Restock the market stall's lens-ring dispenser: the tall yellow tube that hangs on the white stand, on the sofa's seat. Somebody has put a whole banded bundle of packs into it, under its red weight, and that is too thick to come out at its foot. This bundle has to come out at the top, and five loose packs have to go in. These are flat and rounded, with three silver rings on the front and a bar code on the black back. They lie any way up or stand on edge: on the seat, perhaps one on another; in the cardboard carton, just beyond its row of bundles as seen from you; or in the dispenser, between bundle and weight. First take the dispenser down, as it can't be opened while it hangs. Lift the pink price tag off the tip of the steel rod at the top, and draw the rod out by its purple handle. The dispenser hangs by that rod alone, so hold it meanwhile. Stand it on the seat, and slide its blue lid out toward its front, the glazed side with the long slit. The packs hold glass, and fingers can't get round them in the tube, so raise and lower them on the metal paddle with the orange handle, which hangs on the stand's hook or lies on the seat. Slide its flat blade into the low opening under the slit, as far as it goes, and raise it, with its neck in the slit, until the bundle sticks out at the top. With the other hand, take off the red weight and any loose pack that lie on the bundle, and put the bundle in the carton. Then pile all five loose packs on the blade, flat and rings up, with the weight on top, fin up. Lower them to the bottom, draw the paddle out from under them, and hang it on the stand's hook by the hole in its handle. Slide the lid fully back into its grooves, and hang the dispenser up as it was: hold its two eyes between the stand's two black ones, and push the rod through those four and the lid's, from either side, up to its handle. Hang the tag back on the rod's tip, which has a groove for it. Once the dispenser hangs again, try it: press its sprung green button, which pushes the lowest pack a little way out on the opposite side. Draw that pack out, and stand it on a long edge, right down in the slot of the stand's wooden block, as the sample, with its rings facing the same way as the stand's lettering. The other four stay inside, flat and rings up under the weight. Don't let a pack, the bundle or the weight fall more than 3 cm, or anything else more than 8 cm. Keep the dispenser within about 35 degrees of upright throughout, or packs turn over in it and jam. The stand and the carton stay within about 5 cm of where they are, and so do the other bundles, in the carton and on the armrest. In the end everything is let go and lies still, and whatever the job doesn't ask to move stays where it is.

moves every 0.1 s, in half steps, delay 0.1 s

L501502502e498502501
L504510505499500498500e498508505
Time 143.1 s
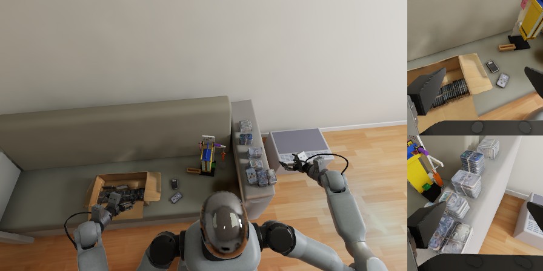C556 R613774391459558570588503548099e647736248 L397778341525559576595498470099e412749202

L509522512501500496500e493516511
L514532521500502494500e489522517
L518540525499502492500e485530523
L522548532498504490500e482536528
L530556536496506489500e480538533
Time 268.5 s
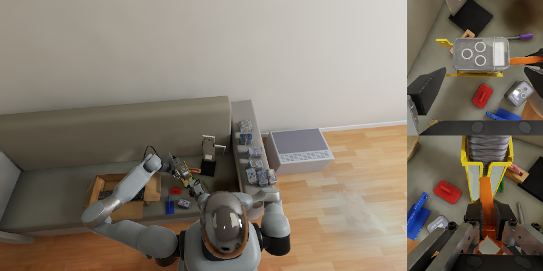C556 R473843374466574558587500550014e589789332 L460822393540589521549499413098e381740302

L505528515491500522500
L507540512494500513500
L507544514
L507546508e521490533
L510542505e523482534
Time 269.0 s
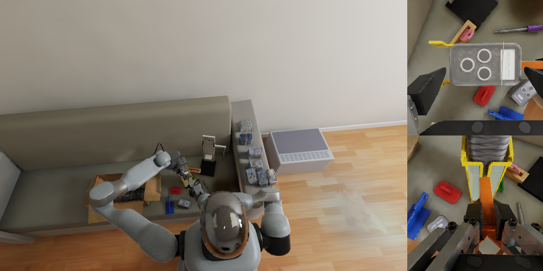C556 R473843374466574558587500550014e589789332 L463832395533593518550499413098e387727317

L500520506
L497506503
L499500504501500502460
L499500503501500502460
L501500502500500500460
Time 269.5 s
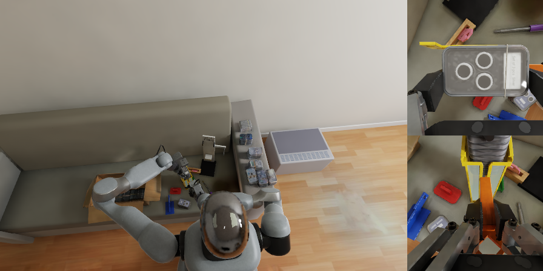C556 R473843374466574558587500550014e589789332 L463834396531593518549500413084e389725320

L500500500500500500460
L500500500498500501460
L500500500500500500460
L500476500
L500452500
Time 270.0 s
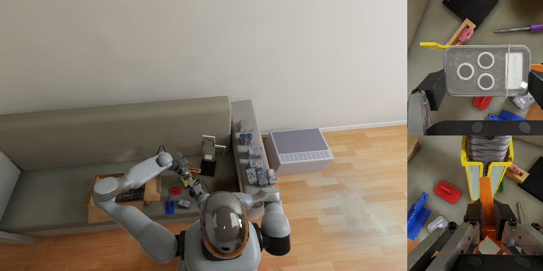C556 R473843374466574558587500550014e589789332 L463833396531593517550500413084e389723320

L503438503
L505436502e501448497
L504436501e506440498
L501438504
L455458493500494500490
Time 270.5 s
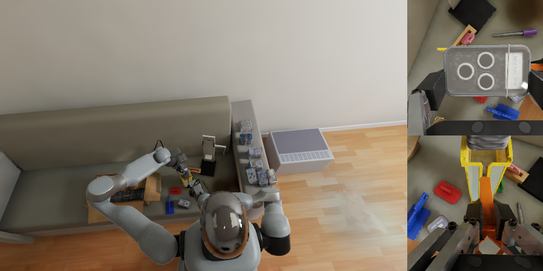C556 R473843374466574558587500550014e589789332 L463818396531593518550500413084e387714315

L407474485500486500490
L381486484499478503490e464478426
L391484482500478500490e472478429
L387488488502474499490
L380496491500468500490
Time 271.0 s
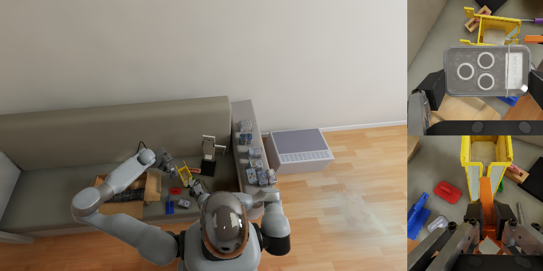C556 R473843374466574558587500550014e589789332 L435814392527593523565500424084e380710300

L377504496500460500490
L375506501502456499490
L373510497500456500490
L372510500501454502490e497482469
L370510500501454502490
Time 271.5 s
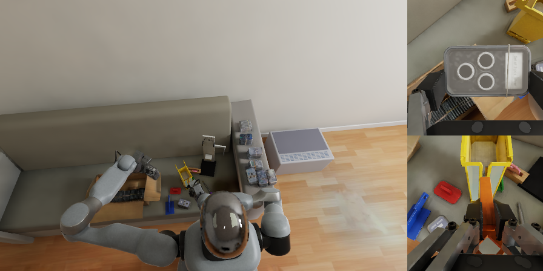C556 R473843374466574558587500550014e589789332 L404816391517593532589499455084e376712286

L370510498501454502490
L372514498501454502490
L374516499501456502490
L396542502500464500490
L417566500500472500490
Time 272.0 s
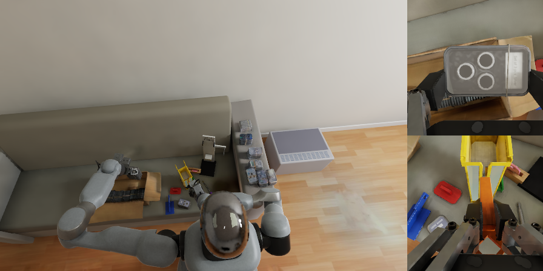C556 R473843374466574558587500550014e589789332 L373822391503593536600500492084e376712285

L442580500500482500490e510498552
L455582504501486502490e514500561
L474550499499492503490
L488516496
L498496505
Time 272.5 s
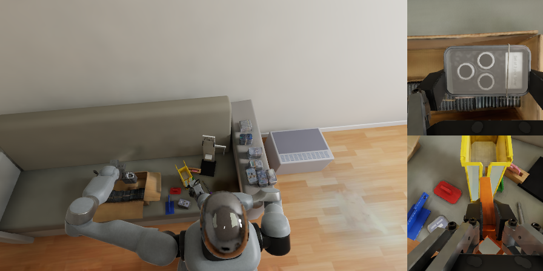C556 R473843374466574558587500550014e589789332 L365837390499593535600500503084e377713293

L498496505
L499496504
L501496504
L501498504
hold
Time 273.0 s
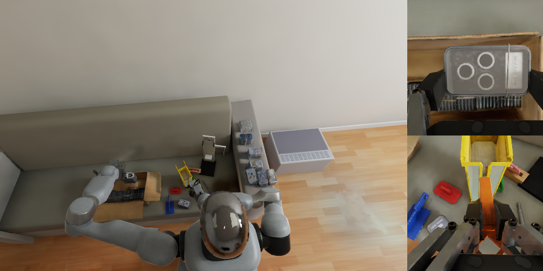C556 R473843374466574558587500550014e589789332 L364837390499593536600500503084e377713294

hold
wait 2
L499534503
L500570506
L497590499
L492588501
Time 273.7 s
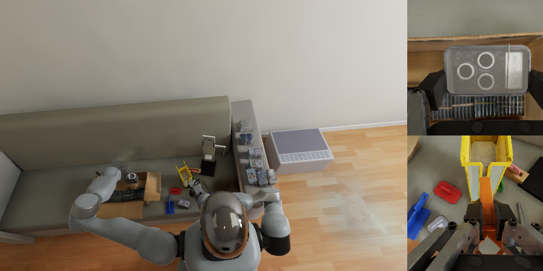C556 R473843374466574558587500550014e589789332 L365848392499593536600500503084e379717300

L491578503
L492572501
L491560499
L492550496
L493532498
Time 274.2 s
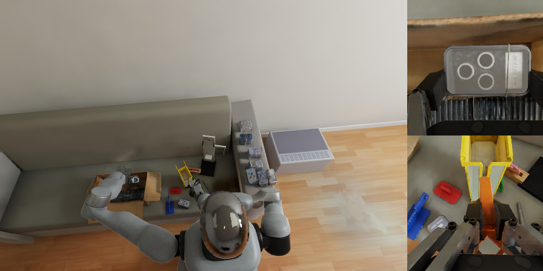C556 R473843374466574558587500550014e589789332 L365865393499593536600500503084e383726310

L495522498
L496510499
L497502499
hold
hold
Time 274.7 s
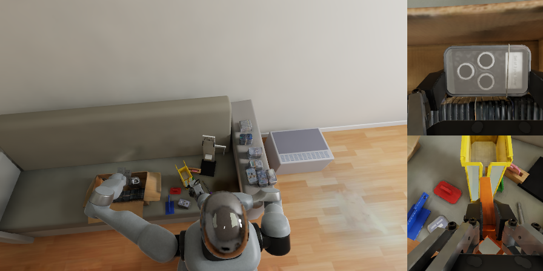C556 R473843374466574558587500550014e589789332 L364868393499593536600500503084e384729312

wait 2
L500500500498500501516
L500500500498500501516
L498500501500502500513
hold
L499504496
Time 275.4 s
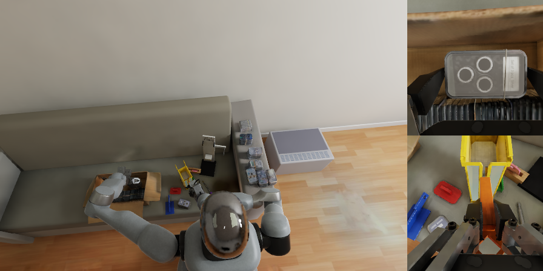C556 R473843374466574558587500550014e589789332 L364867393499593536600500502098e384728312

L501504496
L501502496
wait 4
L501460497
L501418496
R500486500 L523396498501506496500
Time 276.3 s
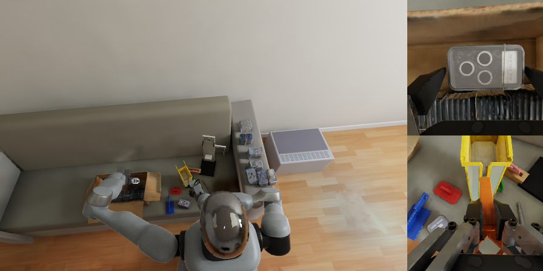C556 R473843374466574558587500550014e589788333 L363860392498594535600501502098e382724309

R501472497500502500490 L552400492497514491500
R500462500 L593420485489526483500
R497462497e495484521 L618434480488534479500
R497462499e494482525 L630454476490534484500e499472485
R497462499500500500490 L633466473492534490500
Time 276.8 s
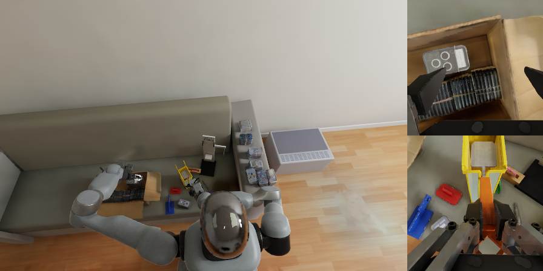C556 R474836374467574558588500548014e589787335 L385841387517595525597488480098e380712300

R499478496 L641490468497530499500
R496488499 L640506468505524507500
Re497488514 L649520459506522511500
Re497486516 L647522459507518512500e514492533
L641532449507514508500e517500541
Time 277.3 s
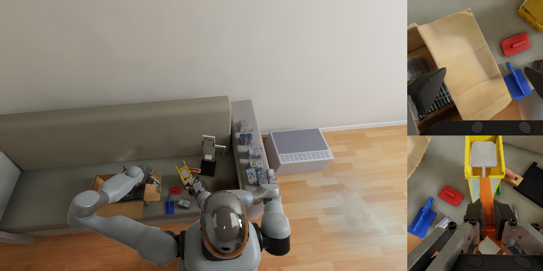C556 R473833374467575558588501548014e588785337 L418843380513596525592498461098e380711301

L627540439506510506500
L614548427507502502500
L609546431509498497500
L595552421508492493500
Re498488513 L588554421507490491500
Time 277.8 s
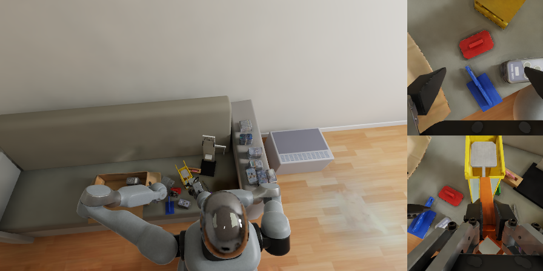C556 R473833374467575558588501548014e588784338 L444854364511593534592504461098e384718311

Re498488513 L583556419507488491500e509582520
L582554421509488490500e514594521
L550534450504492492500
L518510481
L501496508
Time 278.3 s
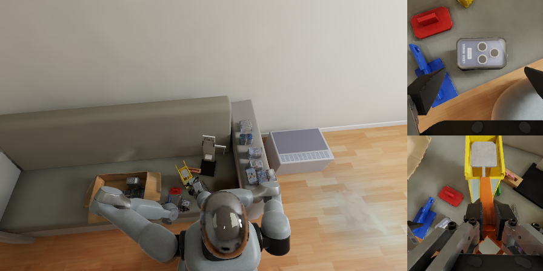C556 R473833374467575558588501548014e588783339 L459864350513591540595500468098e386732315

L499498504
L499498504
L499498504
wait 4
L495506504502532499495
L491512505504564499495
L474520503503572501491
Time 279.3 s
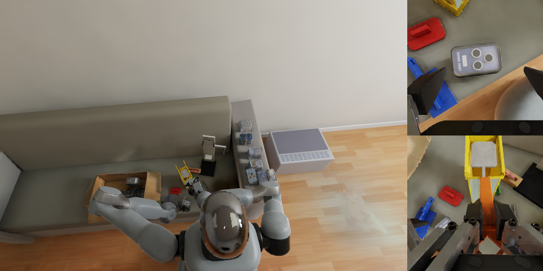C556 R474833374467575558588501548014e588783339 L460865351525590537584499446095e386730315

L474520503503572501494
L476518509501572504500e506478511
L481518513502572506500e515486524
L488514519503570508500
L492512520500572511500
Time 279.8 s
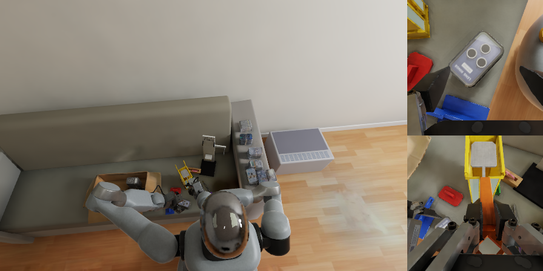C556 R474833374467575558588501548014e588783339 L458868351542590514531501405089e389723320

L494512519500574511491
L495512521500572511491e554496561
L497532514500556511494e548518551
L509546512501540508500
L511558496501524508500
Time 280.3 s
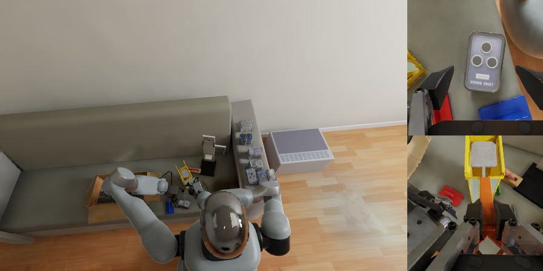C556 R474833374467575558588501548014e588783339 L459874355536593491475500403081e402723335

L513560495502510506500
L510548492
L507534495
L503518501
L501508497
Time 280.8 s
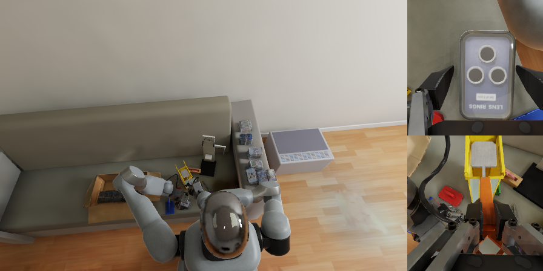C556 R474833374467575558588501548014e588783339 L462884354534594490471501404081e408731340

L499502498499502503465
L499502498499502503465
L500502500500500500476e497504497
L500502500500500500493e494504496
L499502496500500500494
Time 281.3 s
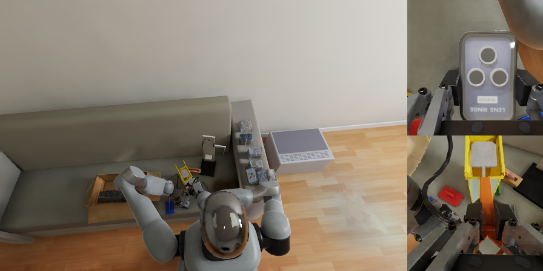C556 R474833374467575558588501548014e588783339 L462884354533594490470500405052e408731340

L499502496500500500494
L499502496500500500504
L499502498500500500525
L499500498500500500525
L500500500500500500518
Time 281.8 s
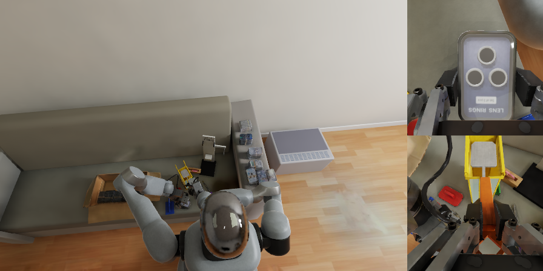C556 R474833374467575558588501548014e588783339 L462885354533594490470500405072e407731339

hold
hold
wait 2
L491468503499498498500
L479436508499494496500
L479430508500476494500
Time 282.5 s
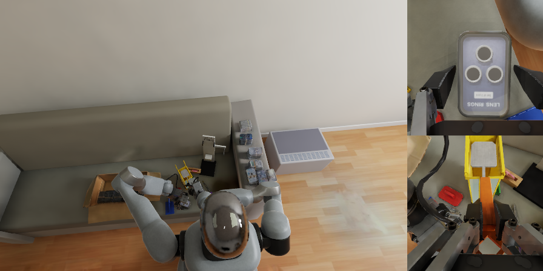C556 R474833374467575558588501548014e588783339 L460878355534594491472501404076e403729335

L486442497499462492500
L493468481499446492511e430496423
L500484483501432491511e428518413
L509492473498428490515
L510492475500428489509
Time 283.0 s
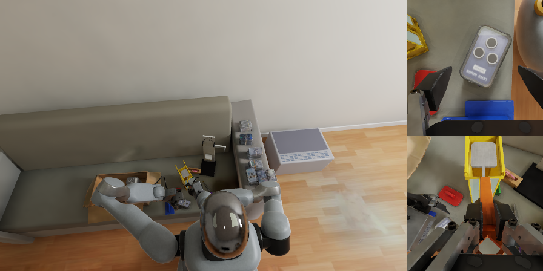C556 R474833374467575558588501548014e588783339 L456870354539591513526502403089e389726319

L510494481501428491505
L510498479498428494500
L517500488497430497500e484550457
L517504489495430498500e494558472
L519504493497428499505
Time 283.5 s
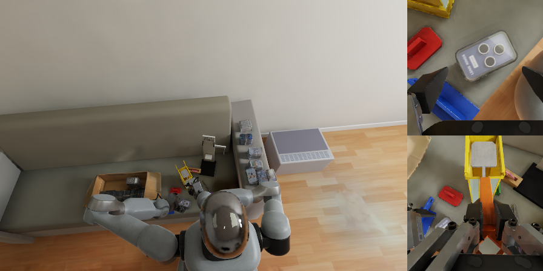C556 R474833374467575558588501548014e588783339 L457870352525590536582501442094e382736307

L518504496498430501505
L519502493497462499500
L513500495499492498500
hold
hold
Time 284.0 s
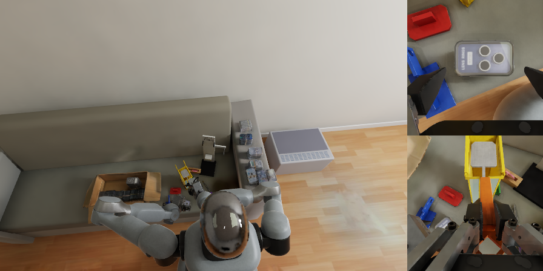C556 R474833374467575558588501548014e588783339 L459871352512590541595501470098e384745308

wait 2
L502522499
L502546499497502499500
L499556503
L494552506
L497542510
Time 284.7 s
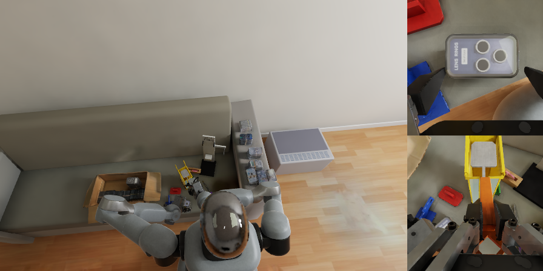C556 R474833374467575558588501548014e588783339 L460880352514591540595499469098e387749311

L498534513
L501522521
L502514523e508514504
L503506526e505510502
L504504524
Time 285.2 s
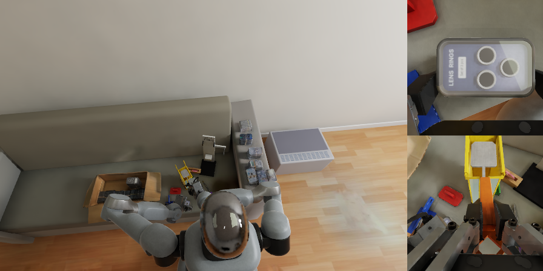C556 R474833374467575558588501548014e588783339 L461885356513591540595500470098e390753313

L503502514
L498502505
L498500501500500500460
L498500501500500500460
L498500501500500500460
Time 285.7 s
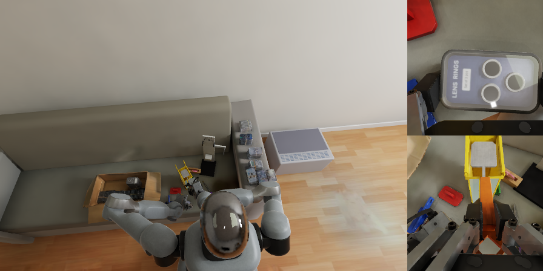C556 R474833374467575558588501548014e588783339 L462886358513591540595500470085e391754314

L498500501500500500460
L498500501500500500460
L498500501500500500460
hold
hold
L498474501
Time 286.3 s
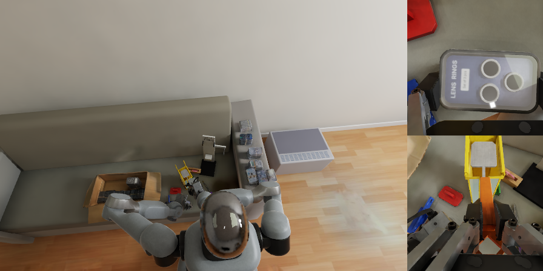C556 R474833374467575558588501548014e588783339 L462886358513591540595499469085e389752313

L498450501
L489430510503506497490
L481422518504512494490
L454422538509522495490
L443426548512532491490e454436421
